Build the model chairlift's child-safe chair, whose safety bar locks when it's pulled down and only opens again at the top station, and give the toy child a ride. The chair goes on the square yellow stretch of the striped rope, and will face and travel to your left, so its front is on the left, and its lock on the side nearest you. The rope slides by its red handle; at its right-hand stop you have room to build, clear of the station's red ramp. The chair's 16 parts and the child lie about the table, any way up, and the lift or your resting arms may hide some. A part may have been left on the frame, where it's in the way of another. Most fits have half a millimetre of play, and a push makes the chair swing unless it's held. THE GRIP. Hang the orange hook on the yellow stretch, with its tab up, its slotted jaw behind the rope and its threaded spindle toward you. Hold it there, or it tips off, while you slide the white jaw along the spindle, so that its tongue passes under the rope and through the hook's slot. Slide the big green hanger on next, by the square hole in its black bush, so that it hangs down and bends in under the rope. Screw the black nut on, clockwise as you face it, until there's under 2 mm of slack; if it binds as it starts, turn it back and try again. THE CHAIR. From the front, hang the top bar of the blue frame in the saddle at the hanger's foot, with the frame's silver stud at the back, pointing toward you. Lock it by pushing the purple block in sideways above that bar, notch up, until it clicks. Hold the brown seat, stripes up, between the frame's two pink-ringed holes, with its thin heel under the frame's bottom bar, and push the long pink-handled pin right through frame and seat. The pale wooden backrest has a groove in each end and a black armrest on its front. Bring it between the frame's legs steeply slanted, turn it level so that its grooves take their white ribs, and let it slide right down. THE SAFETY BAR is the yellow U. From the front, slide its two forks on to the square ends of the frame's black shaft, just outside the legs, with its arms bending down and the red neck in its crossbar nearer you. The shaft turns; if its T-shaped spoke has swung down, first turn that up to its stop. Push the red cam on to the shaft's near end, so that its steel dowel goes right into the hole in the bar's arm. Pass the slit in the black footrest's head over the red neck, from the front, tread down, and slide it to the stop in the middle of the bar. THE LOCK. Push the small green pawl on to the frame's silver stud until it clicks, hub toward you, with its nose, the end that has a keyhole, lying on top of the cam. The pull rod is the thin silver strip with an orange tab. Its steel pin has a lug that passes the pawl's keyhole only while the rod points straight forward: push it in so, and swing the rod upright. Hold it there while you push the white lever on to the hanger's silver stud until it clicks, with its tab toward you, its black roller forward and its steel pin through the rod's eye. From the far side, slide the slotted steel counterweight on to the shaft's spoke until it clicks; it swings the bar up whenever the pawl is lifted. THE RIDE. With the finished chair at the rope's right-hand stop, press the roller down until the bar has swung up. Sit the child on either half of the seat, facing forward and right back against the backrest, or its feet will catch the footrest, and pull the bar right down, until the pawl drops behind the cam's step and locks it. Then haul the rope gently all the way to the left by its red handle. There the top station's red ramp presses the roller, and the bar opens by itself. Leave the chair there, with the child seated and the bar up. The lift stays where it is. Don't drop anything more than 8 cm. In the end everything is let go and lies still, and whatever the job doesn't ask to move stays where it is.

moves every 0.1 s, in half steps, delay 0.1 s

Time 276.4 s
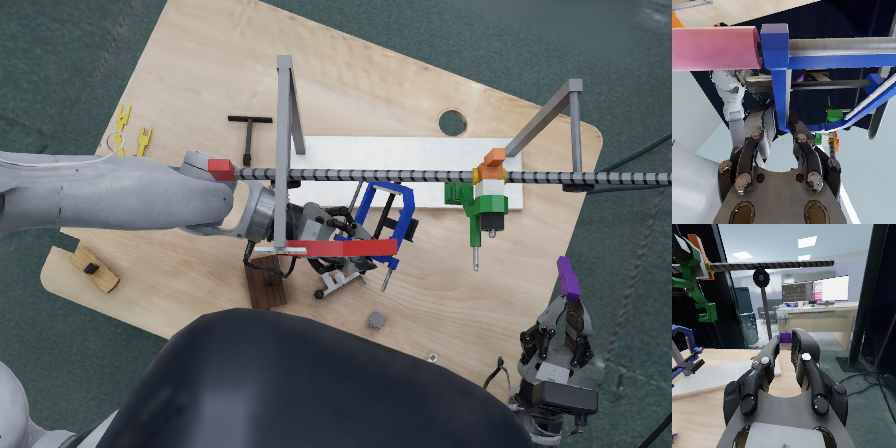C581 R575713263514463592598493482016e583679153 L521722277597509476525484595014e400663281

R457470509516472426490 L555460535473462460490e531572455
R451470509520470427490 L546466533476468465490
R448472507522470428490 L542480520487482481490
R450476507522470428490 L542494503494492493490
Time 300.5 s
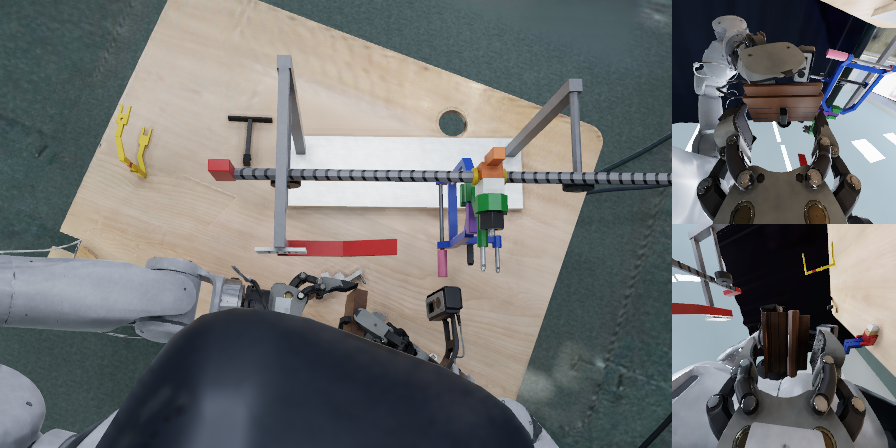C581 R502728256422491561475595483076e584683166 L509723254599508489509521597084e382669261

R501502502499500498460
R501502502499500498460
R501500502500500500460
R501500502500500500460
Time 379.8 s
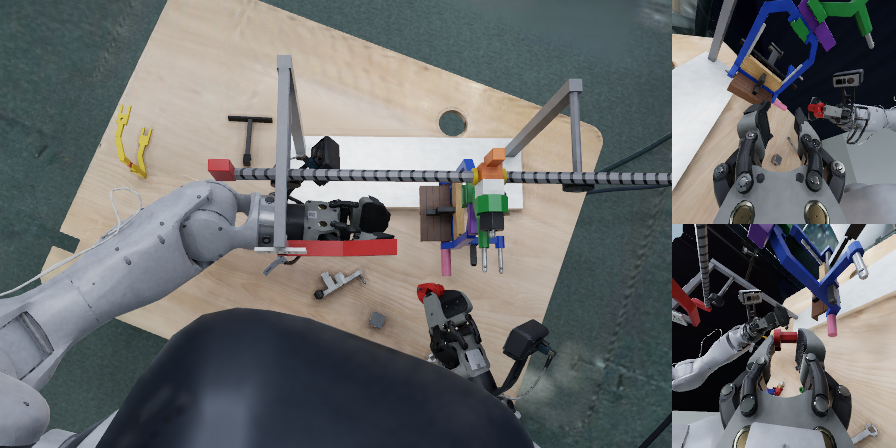C581 R530725266462504592567570525030e566680141 L518727284599512493505422437036e398688242

R430496527540478448490 L448482460430504516511
R440496524534482458490 L449482464435504519509
R450496521530486463490 L452482465437504519500
R465498515522490472490 L457482472446502516500
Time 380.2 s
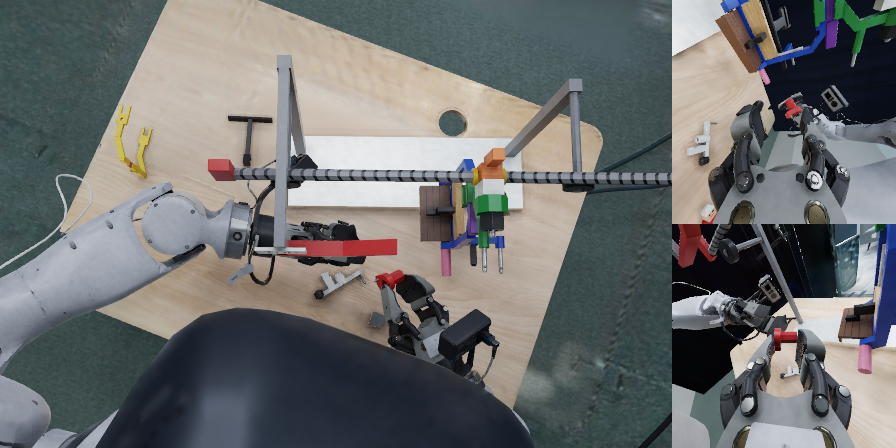C581 R517725269449496586580536549030e563687147 L508725276597520483517403482048e388682243

R473498513515492479490 L463484479456502514500
R488500509508496490490 L473486484469500508500
R497498505 L480490489477500506500
L490496494486500504500
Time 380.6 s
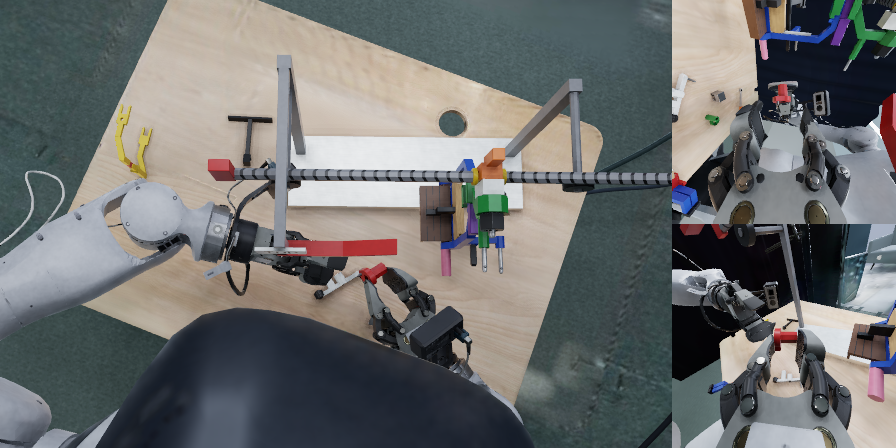C581 R513725271446495584580526554030e563688150 L502722272595522477524403507049e382678243

L496498501
L501498502
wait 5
L515504496
L531510492499498496500
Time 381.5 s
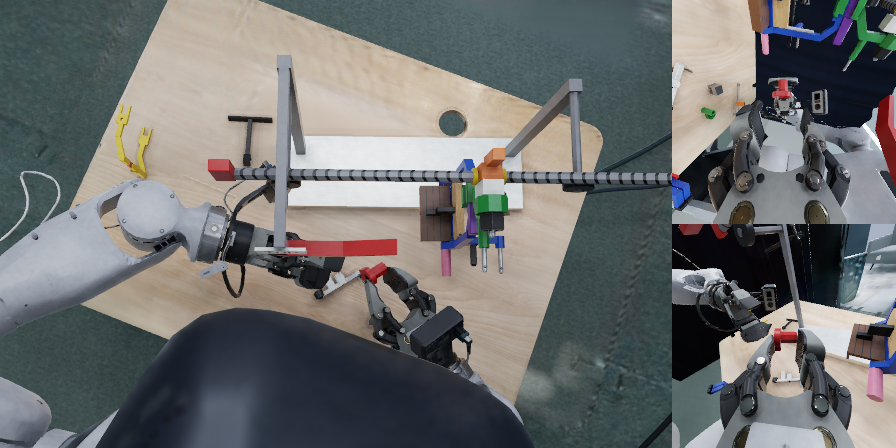C581 R513725271446495584581525554030e563688150 L502722272595522477525403509049e383678243

L538512488
L532514489
L523508494
L519508495
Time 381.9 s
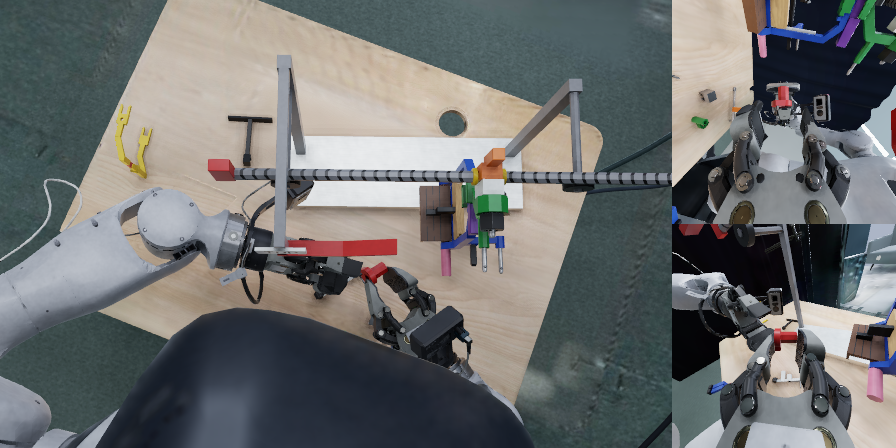C581 R513725271446495584581525554030e563688150 L508724270595520477523403509049e387681242

L517506495
L517506493499500498500
L512506497
L512506497
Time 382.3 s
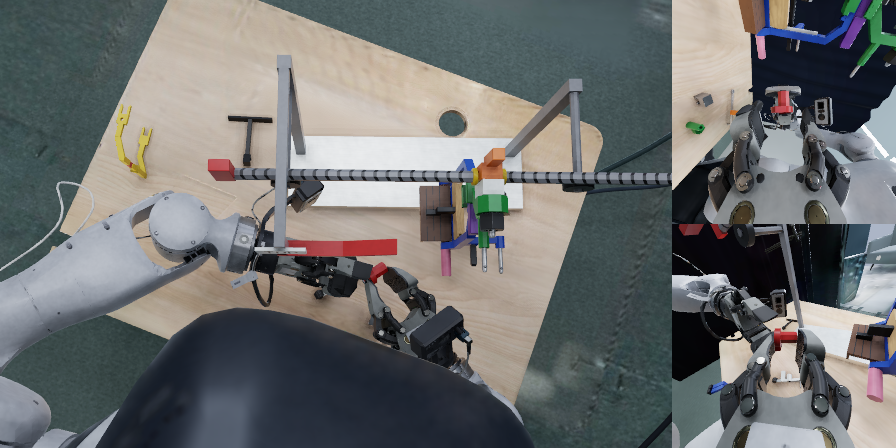C581 R513725271446495584581525554030e563688150 L511725269595519477522403510049e389683242

L512504497
L514504496
L512506497
L508504498502500499460
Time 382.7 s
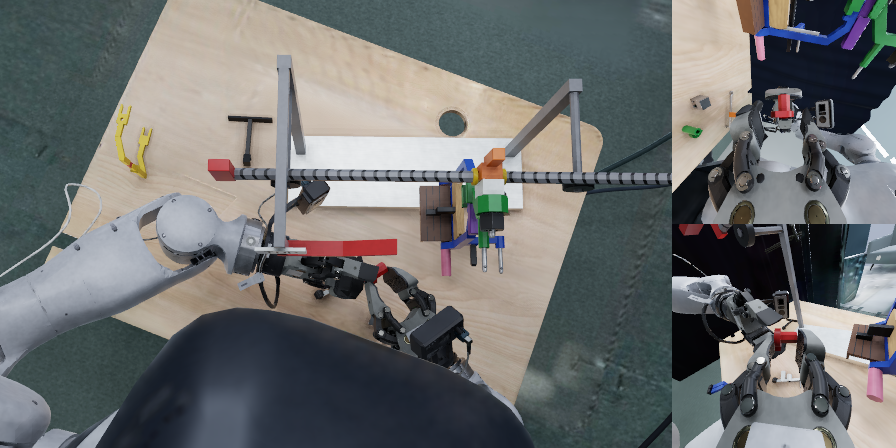C581 R513725271446495584581525554030e563688150 L514725269596519478522403510049e390684242

L501504498501500502460
L499502498501500502462
L499502498500500500469
L499502498500502500469
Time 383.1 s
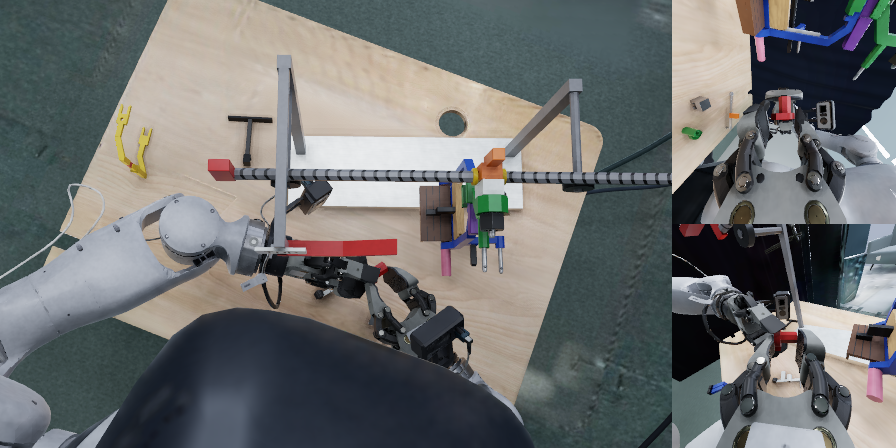C581 R514724271446495584581525554030e563688150 L514725269596520478522403509032e391684242

L501502498500502500469
hold
hold
hold
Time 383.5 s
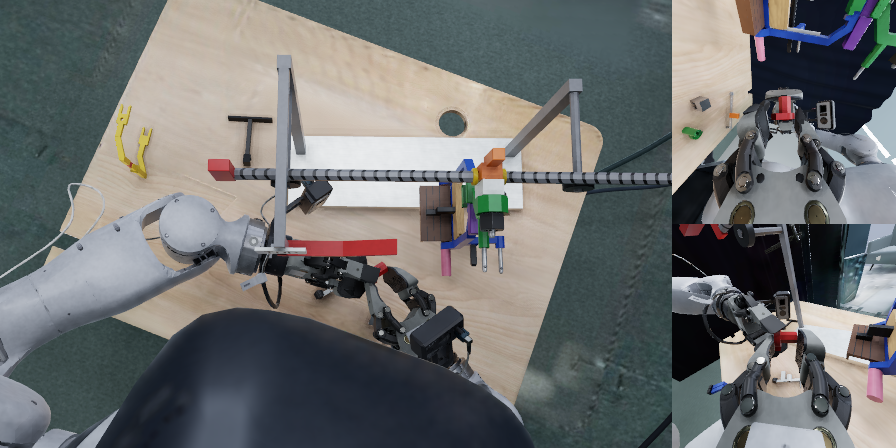C581 R514725271446495584581525553030e563688150 L514725269595520477522403509032e391684242

hold
R500500500500500500514
R500500500500500500514
R500500500500500500512
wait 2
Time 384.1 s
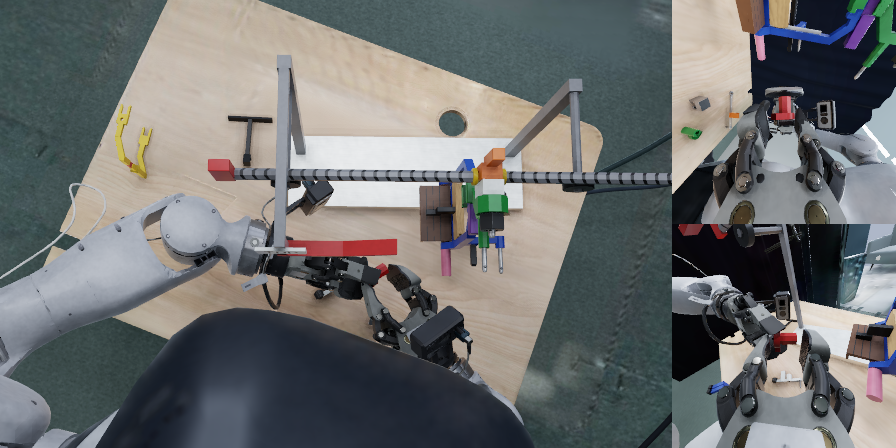C581 R514725271446495584581525553042e563688150 L514726268595520477522403509032e391684242

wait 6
R512502482
R522502465
R524506448486496502500
R520508441472492503500
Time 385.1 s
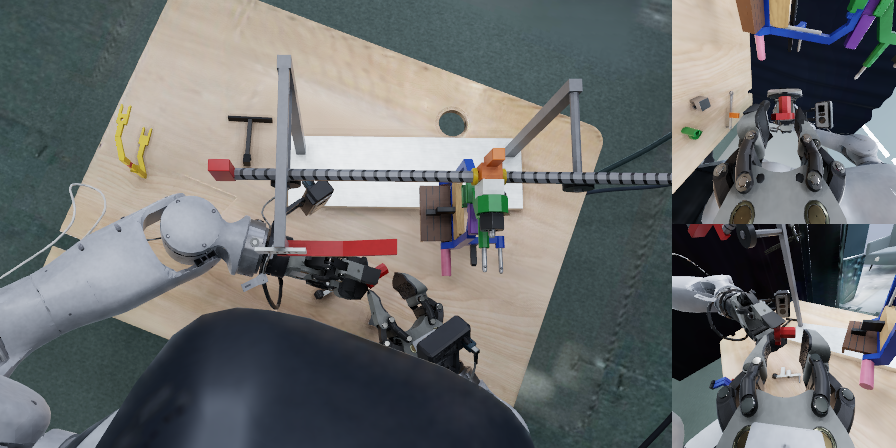C581 R517725266445498584580528553042e567684147 L514726268595520477522403509032e391684242

R502508446452486504500 L495504495514502496490
R487508452437482506500 L489510490527504493490
R481496459434480507500 L480520480543506491490
R480498464432480508500 L476526471555508488490
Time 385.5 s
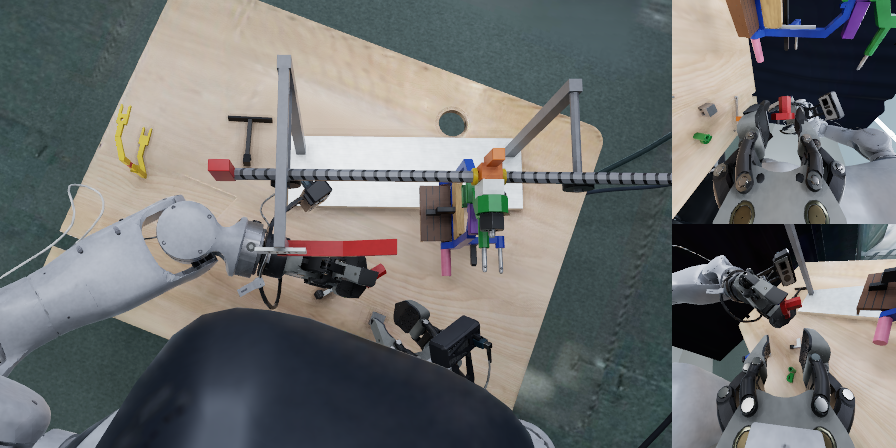C581 R515728255436529571573554543042e575677143 L512727268596519479517402488032e389683241

R484496471432480508493 L470530464562510486490
R488494478434480507493 L469532463566510485490
R495492487437480506493 L469532463568510484490
R496492491440482507500 L471528466568510484490
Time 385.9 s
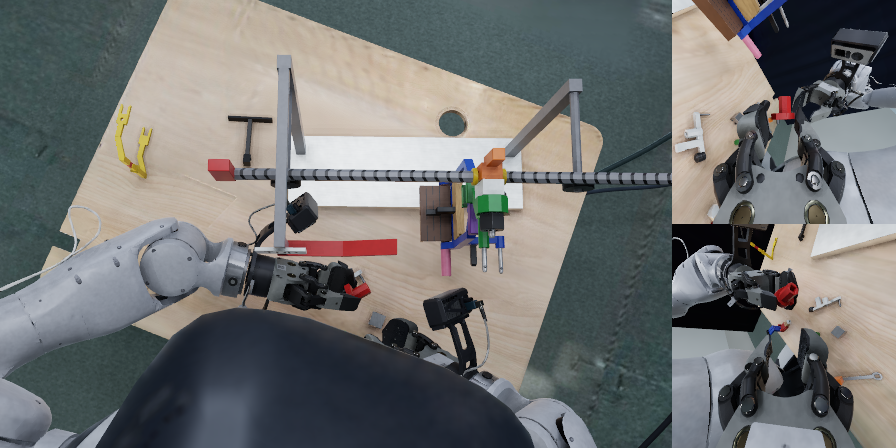C581 R512729248425554539564575519035e582677151 L507732261596518480503419441032e387682236

R499492498448486507500 L477526467570508484490
R498494501456488505500 L481522466570508484490
R499498502468492504500 L488514464570506484490
R499496504478494504500 L494510462570504484490e485488490
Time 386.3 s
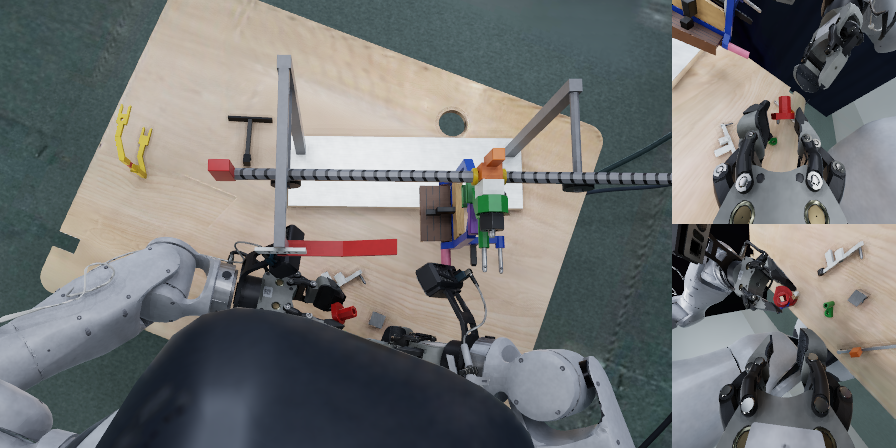C581 R512728246421560513560580498034e584682162 L503736256597517483491459409032e386683229

R501498502488498501500 L503502464560502486490e482486501
R499498504 L505496457547504492490
Re515490509 L509492471535500493490
Re517490508 L506494474525502493490
